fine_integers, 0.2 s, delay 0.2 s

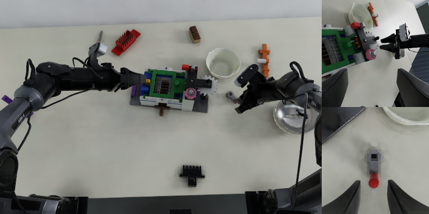R 344 -271 62, 32 26 -91, 65 -76 1, 32. L 328 75 232, 23 -85 -48, -42 -53 74, 60. Camera -17 -1 830, 40 1 -92, -2 -100 -2
34357,-27059,6249,-27578,-10226,-6057,3200,32845,7536,23208,20825,-3239,5179,5982

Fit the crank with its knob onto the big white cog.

34838,-26636,4678,-27589,-9990,-5913,3086,32850,7544,23211,20829,-3244,5185,5956
